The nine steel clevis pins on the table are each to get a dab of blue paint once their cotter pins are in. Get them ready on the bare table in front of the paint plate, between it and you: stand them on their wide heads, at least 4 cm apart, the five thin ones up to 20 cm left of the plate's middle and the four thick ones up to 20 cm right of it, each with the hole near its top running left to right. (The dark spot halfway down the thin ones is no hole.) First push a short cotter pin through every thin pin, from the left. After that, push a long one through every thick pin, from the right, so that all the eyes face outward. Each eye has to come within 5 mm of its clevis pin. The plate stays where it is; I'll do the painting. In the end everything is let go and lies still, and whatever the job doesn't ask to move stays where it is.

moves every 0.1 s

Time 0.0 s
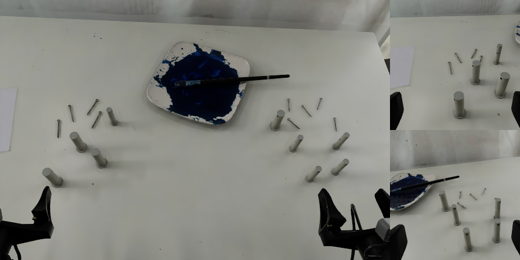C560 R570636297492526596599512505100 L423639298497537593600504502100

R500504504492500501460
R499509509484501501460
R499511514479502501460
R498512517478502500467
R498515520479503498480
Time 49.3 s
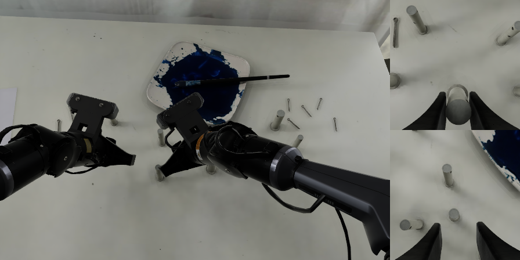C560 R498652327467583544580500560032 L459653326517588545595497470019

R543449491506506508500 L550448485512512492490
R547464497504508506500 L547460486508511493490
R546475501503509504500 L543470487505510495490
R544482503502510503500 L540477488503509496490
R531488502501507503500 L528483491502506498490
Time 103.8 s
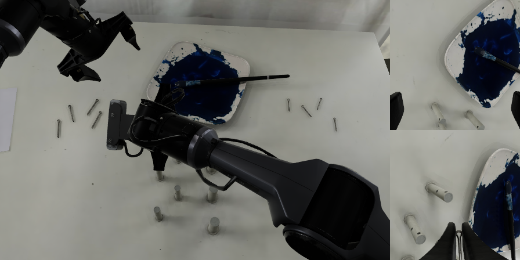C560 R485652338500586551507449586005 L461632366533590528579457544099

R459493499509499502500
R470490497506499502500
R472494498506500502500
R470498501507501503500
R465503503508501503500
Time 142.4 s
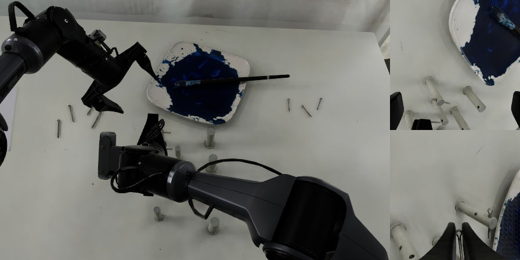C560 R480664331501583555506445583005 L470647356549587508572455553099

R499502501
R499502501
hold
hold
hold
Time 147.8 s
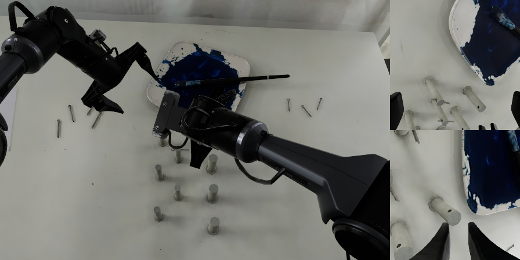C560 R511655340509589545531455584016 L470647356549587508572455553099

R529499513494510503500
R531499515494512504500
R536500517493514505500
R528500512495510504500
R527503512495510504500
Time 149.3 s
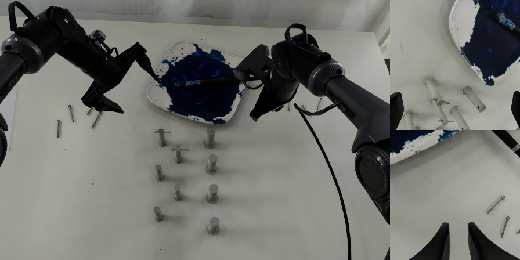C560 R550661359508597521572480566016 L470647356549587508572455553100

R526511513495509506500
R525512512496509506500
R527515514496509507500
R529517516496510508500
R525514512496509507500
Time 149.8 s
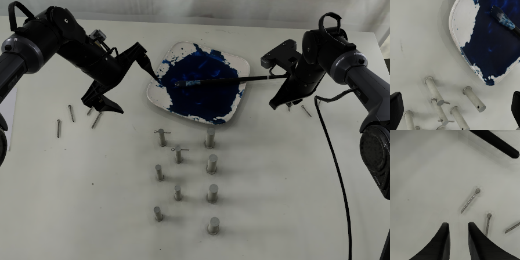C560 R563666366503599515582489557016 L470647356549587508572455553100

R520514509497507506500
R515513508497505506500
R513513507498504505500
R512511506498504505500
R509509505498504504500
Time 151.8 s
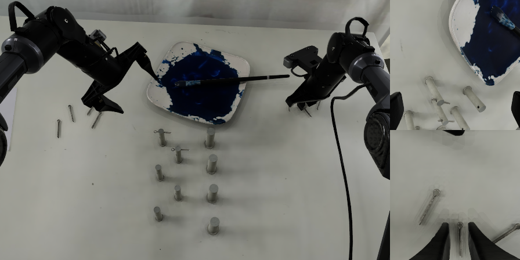C560 R574677370495599509588500548016 L470647356549587508572455553100

R500511501
R500512501
R500509500
R500506500
R500504500
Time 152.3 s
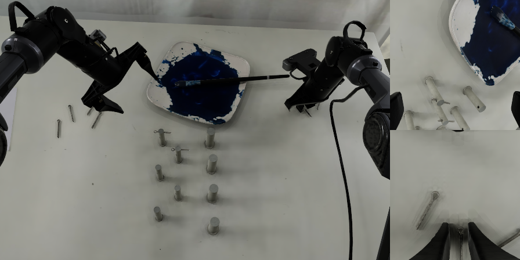C560 R574679370495599509588500548016 L470647356549587508572455553100

R500504500
R500504500
R500505500
R500504500
R500504500
R500504500
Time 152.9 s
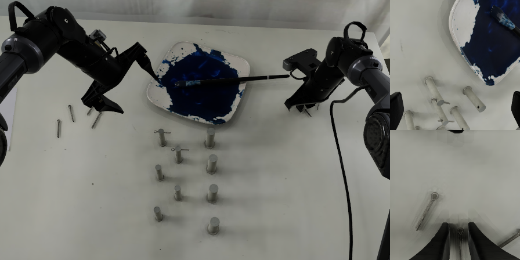C560 R574679370494599510588500547016 L470647356549587508572455553100

R500504500500500500495
R500504499499500500495
R500503499499500500493
R501503499499500499494
R501503499499499499495
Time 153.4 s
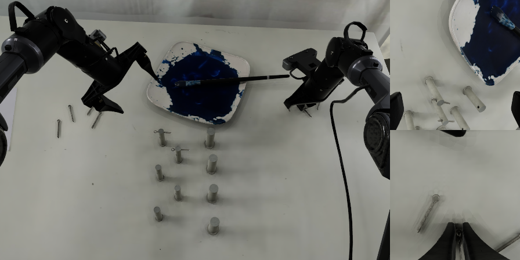C560 R573679370494599511588501547006 L470647356549587508572455553100

R501503498499499499495
R501503498499500499495
R501503499
R501503499
R501503499499500499505
R501502499
R501502499
R501503499
R501502499
R501502499
R501502499
R501503499
R501502499
R501502499
R501502499
R501503499
R501502499
R498490487500499500500
R495478476
R493479466499498500500
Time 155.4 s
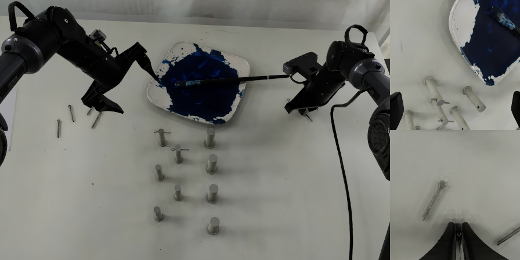C560 R573679365494599508588501547005 L470647356549587508572455553100

R491481468
R490481476503498500500
R490481485505498500500
R492484491505498500500
R493487495505498500500
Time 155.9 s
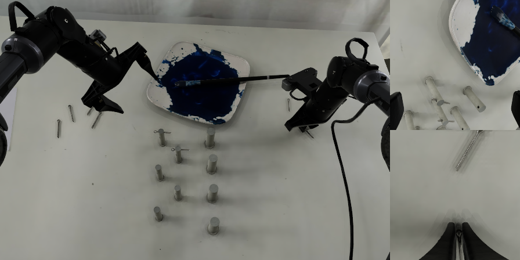C560 R571679353495600505587502549005 L470647356549587508572455553100

R494489497505499501500
R494490499505499501500
R494490499504499501500
R494491498503499501500
R494493496
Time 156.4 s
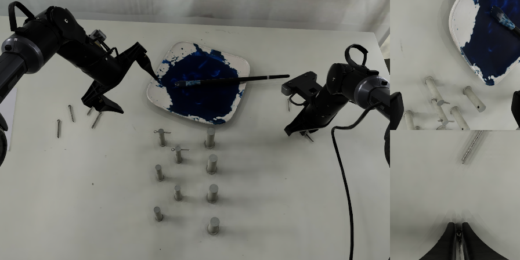C560 R571679352495600508587500549005 L470647356549587508572455553100

R493493495
R494493496
R494493497
R494493497
R494493497
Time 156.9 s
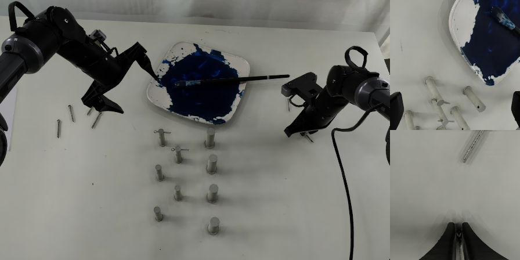C560 R571679351495599509587500549005 L470647356549587508572455553100

R494493497
R495493498
R496494500
R498494501
R499494502
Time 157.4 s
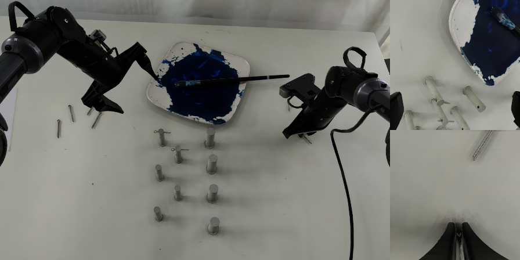C560 R569679350494599509586500550005 L470647356549587508572455553100

R500495503
R500497502
R500498502
R500498503
R501499503
R500499502
hold
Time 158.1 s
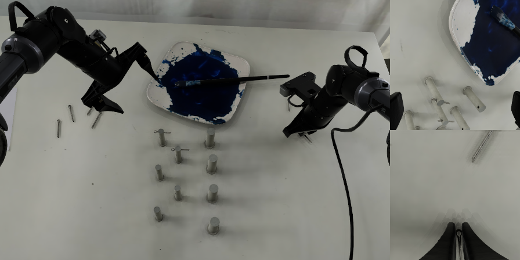C560 R569678350494599509587500550005 L470647356549587508572455553100

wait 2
R500502501
R500505501
R500506501
R500508500
R500508500
R500508500
R501506500
R501506500
R500506499
R501506499
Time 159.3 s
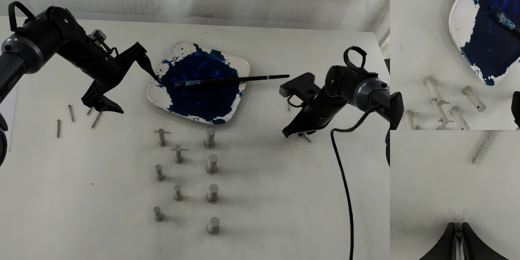C560 R569679351494599510587500550005 L470647356549587508572455553100

R501505499500499500514
R501504499500499500509
R500503498
R500502498
R500502498
R500502498
R500502498
R500502498
R500502498
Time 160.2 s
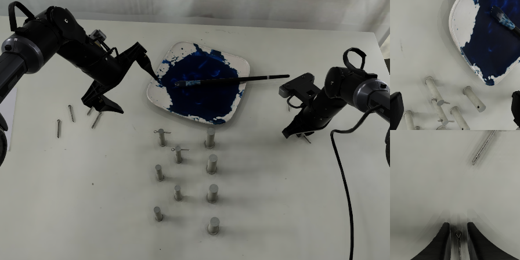C560 R569679351494599511586500551015 L470647356549587508572455553100

R500502498
R500502498
R500502498
R500502498
R500502498
R500501499
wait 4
R501491499498500499508 L498502490498500500500
R502482499497500498508 L496505481496500500500
R503477500497501498505 L495505478496501499500
R502477504 L496500486
R502481509501500497500 L498500490499501499500
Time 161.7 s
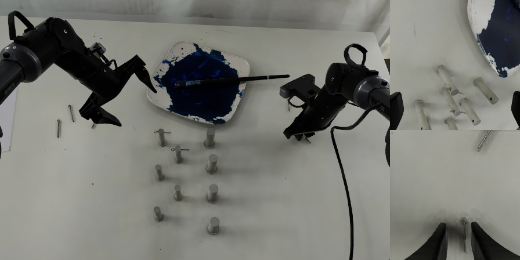C560 R569678348495600503587503550022 L470650349549587502573458554100

R502485510502499497500 L497501492
R501488511502499497500 L496502492499499500500
R501489510502500497500 L496502493499499500500
R501489510502500497500 L496501495499499499500
R501489510502500498500 L496501495499500499500
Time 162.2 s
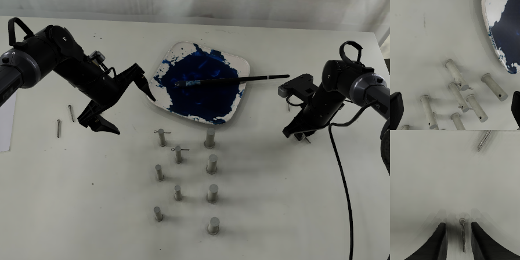C560 R570678348497600500587503550022 L469653345549587499573460556100

R501489510502500498500 L496501495
R501488510502499498500 L497500496499500500500
R501487510503499498500 L498498498
R501486510504499498500 L498497500
R501486511504500498500 L498497501
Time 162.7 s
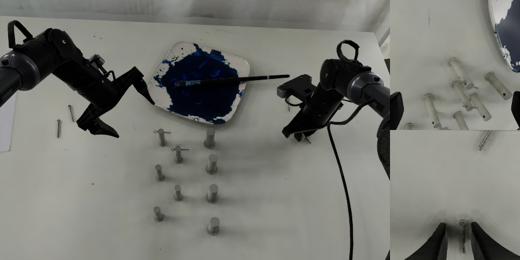C560 R570679348498600498586503550022 L468654344549587497573461556100

R501486511505500499500 L498497501
R501488509504500499500 L498497501
R500491505 L498498501
R500494504
R500496502
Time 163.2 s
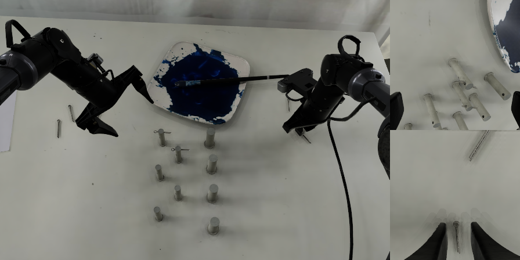C560 R570676351499600501586500550022 L468653344549587498573460556100

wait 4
R499504499
R499508498500498500500
R498510498
R498511497
R499513498
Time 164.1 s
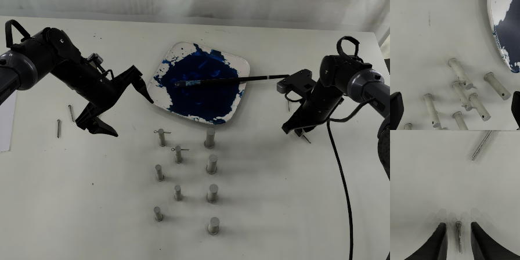C560 R569677350499600501586500551022 L468653344549587498573460556100

R499515499
R500516499
R500513498
R500510498
R500508498
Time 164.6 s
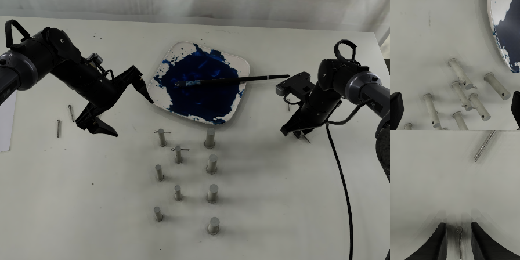C560 R569679350499600501586500551022 L468653344549587498573460556100

R500508499
R500508499
R500506499
R500505499500499500495
R500505499500499500495
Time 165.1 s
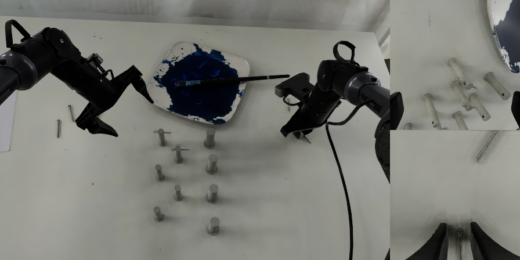C560 R569679350499600501585500552019 L468653344549587498573460556100

R500504499500499500495
R500504499499500500495
R501504499499500500495
R501504500499501500495
R501504500499501500495
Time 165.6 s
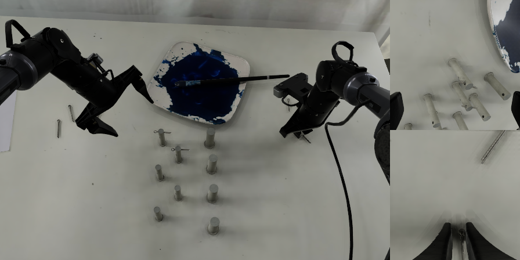C560 R568679350499600501585500553011 L468653344549587498573460556100

R501504499499501500495
R502504500499501500495
R502504499499501500495
R502504499499501500495
R502504499499501500495
R502504499499501500495
R502504499499501500507
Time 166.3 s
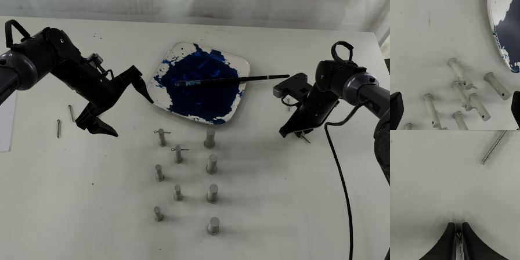C560 R568679350499600502585500553005 L468653344549587498573460556100

R502504499
R502504499
R502503499
R502503499
R502504499
R502504500
R502503500
R502503499
R502504499
R502504499
R502503499
R502503499
R498481495502500500500
R495459490504498499500
R483444482507494498500
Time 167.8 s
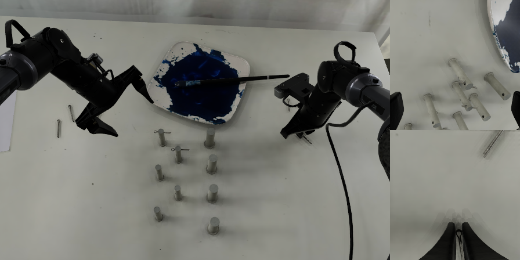C560 R568675348500600503584499554005 L468653344549587498573460556100

R471434479510490497500
R463444477509487496500
R463457477507487496500
R465465478506487496500
R476474484505491497500
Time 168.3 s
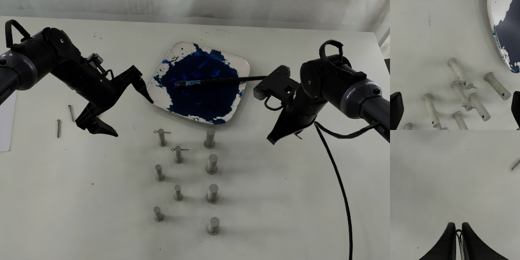C560 R554659341503599514573488568005 L468653344549587498573460556100

R475476485505491497500
R471476484505490497500
R466474481506488496500
R475477486505491497500
R475479486505491497500
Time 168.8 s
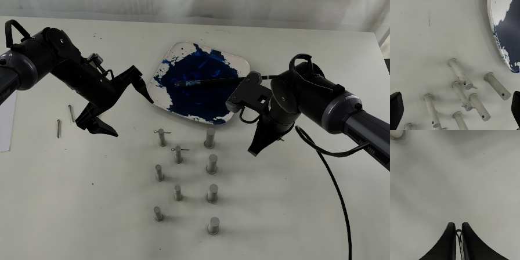C560 R542654336504598521561481577005 L468653344549587498573460556100

R472479485505490497500
R465478482506487497500
R461478481507487497500
R461478482507487497500
R461477483508487497500
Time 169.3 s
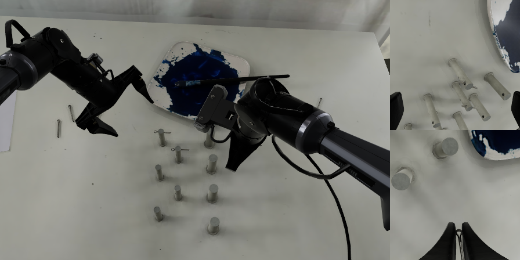C560 R526651330505596528544473586005 L468653344549587498573460556100

R473479489506492499500
R472481490506492499500
R469482489507492499500
R462482487508490498500
R471484490506493499500
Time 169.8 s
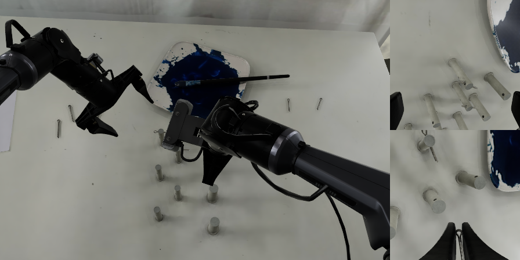C560 R514649326504594535531466589005 L468653344549587498573460556100

R471485490506493499500
R468486489507492499500
R462486488508491499500
R471487491506494500500
R471488491506495500500
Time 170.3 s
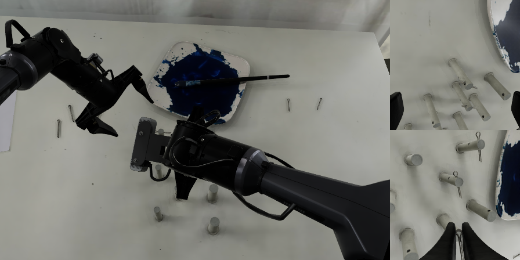C560 R499649321500591542517458589005 L468653344549587498573460556100

R467488491507495500500
R461489489508494500500
R471488491506495500500
R472490492506496501500
R469492492507496501500
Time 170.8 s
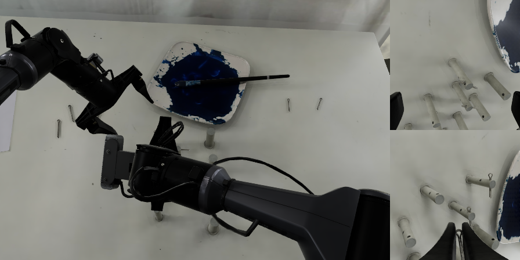C560 R485651318497588548508452587005 L468653344549587498573460556100

R462494491508496501500
R471491493506497501500
R473495495506498501500
R472500496506499500500
R466505496507499500500
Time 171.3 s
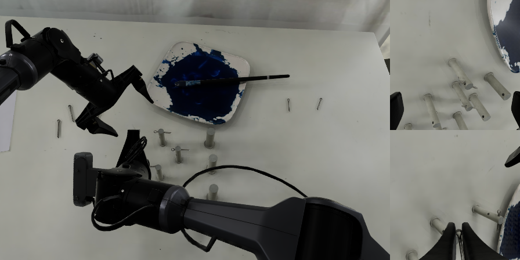C560 R471656315495584554502446584005 L468653344549587498573460556100

R476499496506499501500
R483502500504501500500
R487504504504502500500
R487507505503502500500
R490506503503502499500
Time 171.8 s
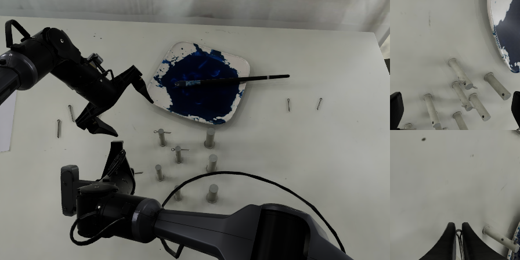C560 R465666316498582557498443582005 L468653344549587498573460556100

R491501502503502500500
R492494501503502501500
R498488503502502502500
R502483505502502502500
R505482506502502502500
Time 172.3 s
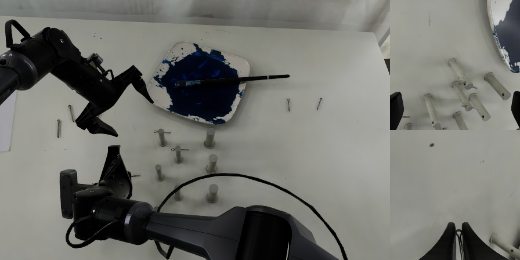C560 R463670316499582557497443582005 L468653344549587498573460556100

R505482505502501502500
R506481506502501502500
R506479507502501503500
R506479507502501503500
R504479506502501503500
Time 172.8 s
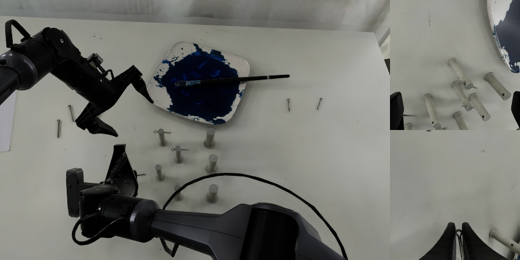C560 R466670317500582557497443582005 L468653344549587498573460556100

R501480505503501503500
R500480504503501504500
R499480503502501504500
R498480503502502504500
R498480503502502504500
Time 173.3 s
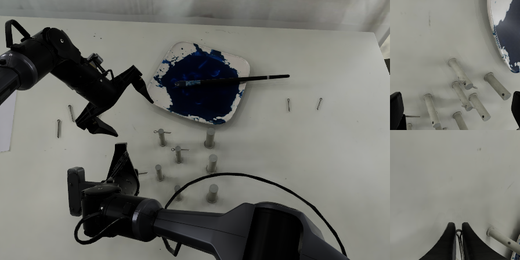C560 R467669317499582557497443582005 L468653344549587498573460556100

R499483503502502503500
R499488502
R500494502
R501498501
hold
